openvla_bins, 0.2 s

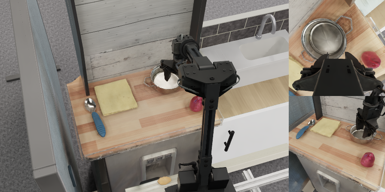R 88 -51 1071, -6 55 84, 91 37 -17, 32. Camera 897, 0 -59 -81

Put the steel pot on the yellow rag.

132 127 130 127 129 134 155
